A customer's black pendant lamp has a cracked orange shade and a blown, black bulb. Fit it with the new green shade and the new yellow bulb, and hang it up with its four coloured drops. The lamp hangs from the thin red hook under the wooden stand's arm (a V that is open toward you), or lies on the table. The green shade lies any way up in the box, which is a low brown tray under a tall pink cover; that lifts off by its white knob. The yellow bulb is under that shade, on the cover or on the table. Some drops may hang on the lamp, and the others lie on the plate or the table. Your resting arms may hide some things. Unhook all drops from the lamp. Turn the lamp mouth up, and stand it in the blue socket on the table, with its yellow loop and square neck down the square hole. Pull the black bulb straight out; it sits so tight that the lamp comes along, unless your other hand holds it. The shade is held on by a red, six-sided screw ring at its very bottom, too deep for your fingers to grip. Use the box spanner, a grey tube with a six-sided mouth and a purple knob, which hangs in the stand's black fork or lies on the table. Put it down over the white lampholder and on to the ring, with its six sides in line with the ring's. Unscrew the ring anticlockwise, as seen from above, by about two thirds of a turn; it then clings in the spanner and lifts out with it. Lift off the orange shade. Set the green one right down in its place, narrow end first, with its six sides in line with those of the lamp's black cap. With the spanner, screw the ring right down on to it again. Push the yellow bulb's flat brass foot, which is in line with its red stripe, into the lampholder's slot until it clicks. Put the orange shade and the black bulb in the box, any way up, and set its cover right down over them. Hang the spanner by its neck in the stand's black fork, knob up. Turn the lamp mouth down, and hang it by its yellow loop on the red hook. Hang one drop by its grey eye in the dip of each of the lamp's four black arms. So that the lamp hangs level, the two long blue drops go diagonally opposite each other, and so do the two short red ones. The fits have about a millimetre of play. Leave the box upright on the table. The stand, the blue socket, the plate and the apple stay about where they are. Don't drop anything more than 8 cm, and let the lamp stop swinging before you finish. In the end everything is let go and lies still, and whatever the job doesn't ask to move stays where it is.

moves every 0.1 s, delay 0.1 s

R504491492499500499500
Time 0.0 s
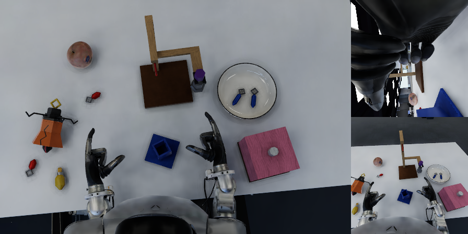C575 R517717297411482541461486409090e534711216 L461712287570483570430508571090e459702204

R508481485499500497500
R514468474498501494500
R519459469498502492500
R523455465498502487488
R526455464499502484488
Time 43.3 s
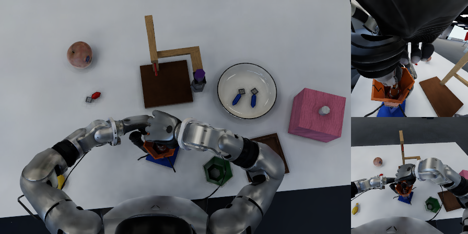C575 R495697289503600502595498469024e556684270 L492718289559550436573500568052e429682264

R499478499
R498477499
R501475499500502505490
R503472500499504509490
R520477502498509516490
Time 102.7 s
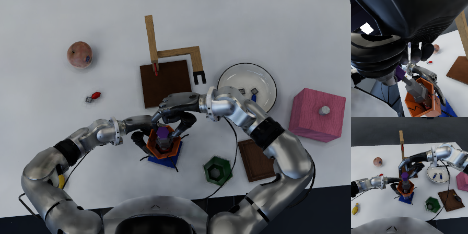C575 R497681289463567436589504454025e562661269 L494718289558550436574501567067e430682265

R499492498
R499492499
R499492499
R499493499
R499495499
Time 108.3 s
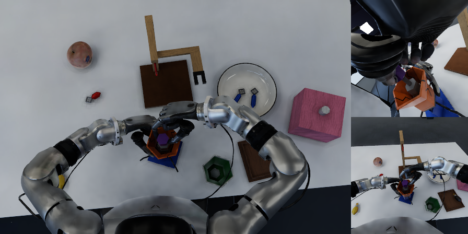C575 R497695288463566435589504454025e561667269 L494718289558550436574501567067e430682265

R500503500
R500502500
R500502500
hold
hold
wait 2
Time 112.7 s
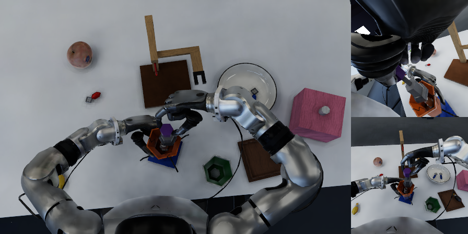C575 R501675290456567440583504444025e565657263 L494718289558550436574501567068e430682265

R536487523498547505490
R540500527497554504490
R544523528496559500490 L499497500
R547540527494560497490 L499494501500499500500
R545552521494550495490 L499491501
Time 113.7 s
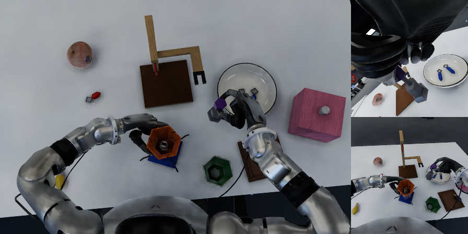C575 R532689308429566523471503404025e573655240 L493715290558551437573502569068e428680265

R503505500 L501498500
R502505500 L501498500
R502505500 L501498500
R502504500 L501498500
R502504500
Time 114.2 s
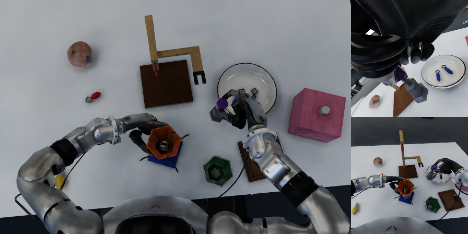C575 R533690308430567525470504405025e573655241 L493715290558551437573502568068e428680265

R502503500
R501502500
hold
hold
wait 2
L500500500500500500474
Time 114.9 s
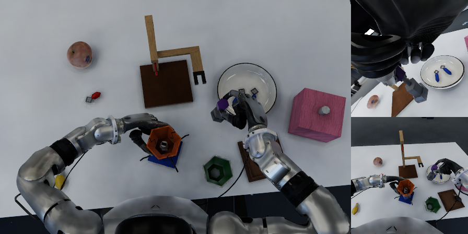C575 R533691308431568525470504405025e573655241 L493715290558551437573501568068e428680265

L500500500500500500474
L500500500500500500489
L500501500500500500493
L500501500500500500493
L500501500500500500493
L501494500
L501487499
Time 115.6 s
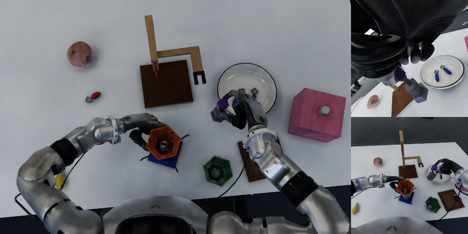C575 R533691308431568525470504405025e573655241 L493715290558551437573501568053e428679265

L502480499500500499490
L502479499
L502479499
L501479499
L501479499
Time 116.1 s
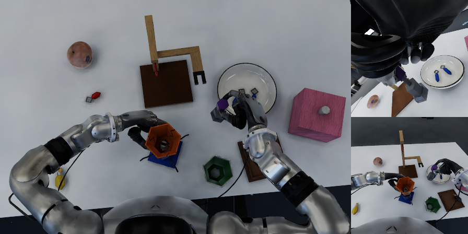C575 R533691308431568525470504405025e573655241 L493707290559551437573501569053e426675265

L501479499
L501486499
L501493499
L501498500
hold
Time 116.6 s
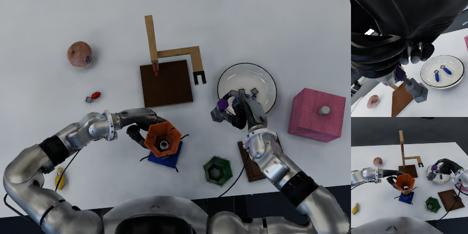C575 R533691308431568525470504405025e573655241 L493701290559550437573501568053e424672264

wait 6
L491494506501491497490
L482488512502482495490
L471488516505469489490
L466492517508461485490
L460508517506453485490
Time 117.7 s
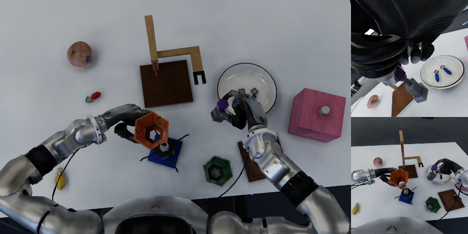C575 R533691308431568525470504405025e573655241 L487698294574549453556495583053e420669258

L458519516504450486490
L453537516496446494490
L449550516489444502490
L452555516485449507490
L457555514485455508490e508532499
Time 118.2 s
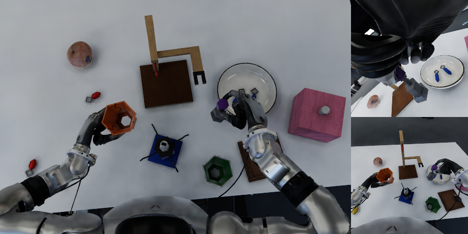C575 R533691308431568525470504405025e573655241 L464711303587539530470493595053e416673245

L471547508489468508490e510532499
L481538504493477507490
L490520501498489505490
L493511498498496503490
L495505497
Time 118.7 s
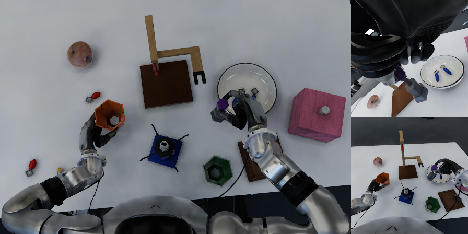C575 R533691308431568525470504405025e573655241 L456727306568548555436502577053e420685246

L497505496
L498504497
L498504497
L499503497
L500502497
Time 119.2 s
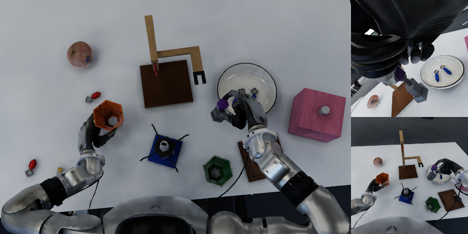C575 R533691308431568525470504405025e573655241 L455727306567550556435501576053e420685246

L500501498
hold
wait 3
L501506500
L502512500499500500490
L501516500
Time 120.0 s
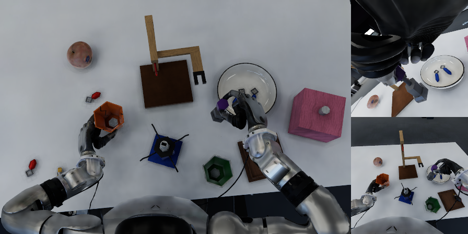C575 R533691308431568525470504405025e573655241 L455729305567550555436502577053e420685246

L499517500
L499511500
L499505501
L499501501500500501522
L500501501499500501522
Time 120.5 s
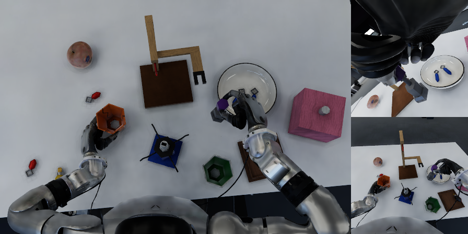C575 R533691308431568525470504405025e573655241 L455733305567551555436502577055e421688246

L500501500499500501512
hold
hold
hold
hold
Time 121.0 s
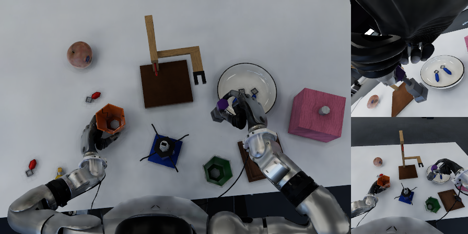C575 R533691308431568525470504405025e573655241 L455734305566552554436502577068e421688246

hold
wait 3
L493495495
L487491490
L484487487501501500500
L487486488502503499500
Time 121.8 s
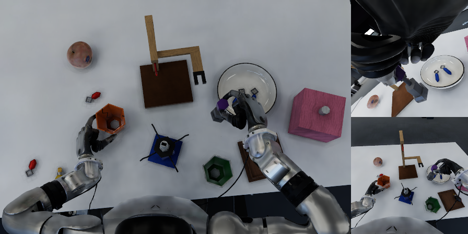C575 R533691308431568525470504405025e573655241 L452732302565553554435501576068e419685244

L490483490503507501500
L493481492504510502500
L496476492506514503500
L497474491506517503500
L503468490508522504495
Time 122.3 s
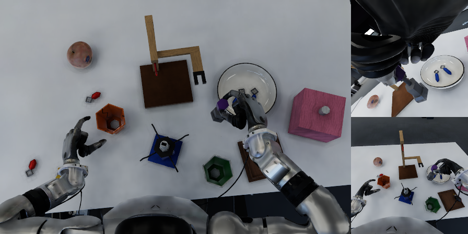C575 R533691308431568525470504405025e573655241 L447724298570553548446495584068e415675240

L509464490510526503495
L526456486514535505488
L539450483518543506490
L557455480521548511487
L567464477523549515490
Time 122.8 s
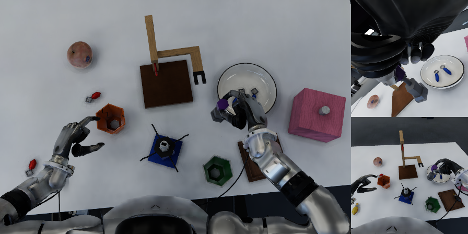C575 R533691308431568525470504405025e573655241 L456705294582553521492474596053e414663239

L572479475523548521488
L572490474523545525492
L569503476521540525490
L564511478519535524492e521541544
L557521480515529521494e531542545
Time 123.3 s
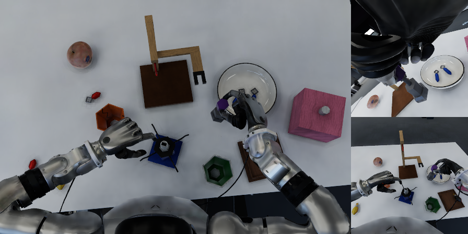C575 R533691308431568525470504405025e573655241 L490697283565575484566456561032e417670250

L552525483514524518500
L547533486512519515500
L544541487509515514500
L534541489506509510500
L526538492505505507500
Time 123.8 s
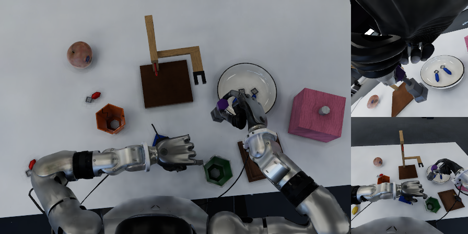C575 R533691308431568525470504405025e573655241 L515708273540589478591465523028e435685268

L516531496503502504500
L514524496502501503500
L507514500
L503506501
L500502503
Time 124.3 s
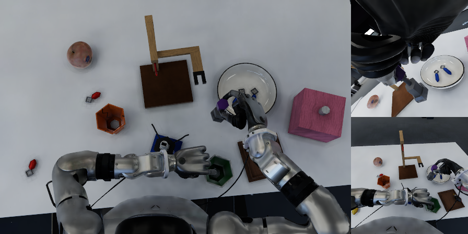C575 R533691308431568525470504405025e573655241 L522719270534592479594469518028e444690270

L501500502
L501500502
L501500502
hold
hold
hold
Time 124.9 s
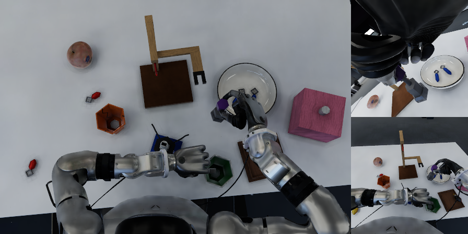C575 R533691308431568525470504405025e573655241 L522719271534592480594470518028e444691269

hold
L504507499
L507516498
L507519497
L505519497
L502511497
L500506498
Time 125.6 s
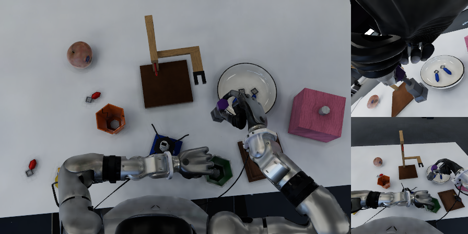C575 R533691308431568525470504405025e573655241 L525725270534592480593469519028e447693269

L500502498500500500474
L499502499500500500474
L499501499
hold
hold
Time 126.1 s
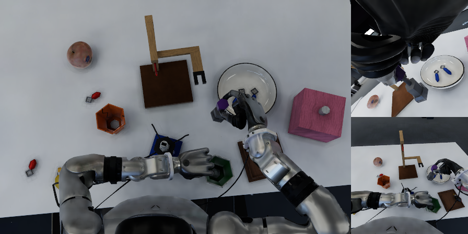C575 R533691308431568525470504405025e573655241 L525725270535592481593469519001e447694268

hold
L500492499
L500483499
L501474498
L503469499
L501464500
L497459501500499498500
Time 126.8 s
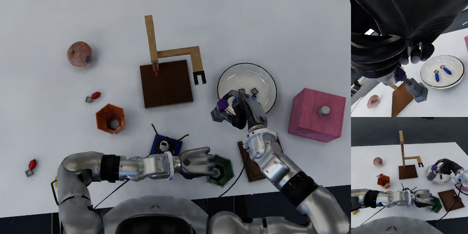C575 R533691308431568525470504405025e573655241 L525718270533593481594470518001e446691270

L486455504501496498500
L477453506501495498500
L467454511504493498500
L462455512507492498500
L459462513512490498500e462484480
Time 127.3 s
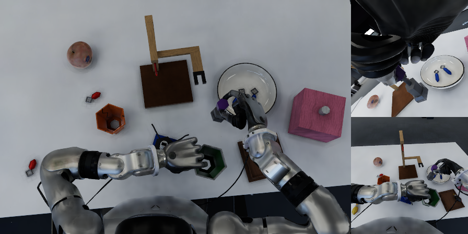C575 R533691308431568525470504405025e573655241 L515701274534593487592470525001e437684270

L460469513515489497500e464487472
L470479511515490497500
L480484509513493498500
L485488507510493497500
L482491510508490497500
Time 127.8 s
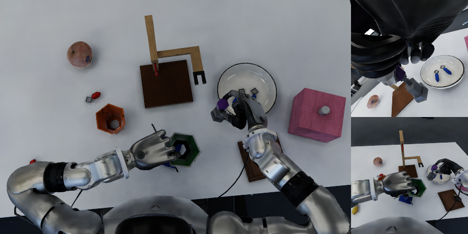C575 R533691308431568525470504405025e573655241 L500692278535593508587465534001e423679259

L481493510499487495500
L481492509493486494500
L485496505486486495500e502522483
L490500503482486495500
L495504501487488497500
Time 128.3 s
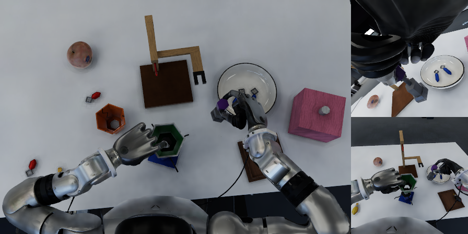C575 R533691308431568525470504405025e573655241 L492691282539592506576465555001e421684250

L497507499493491499500e522538489
L499503500500495500500
L497501501503497502500
hold
hold
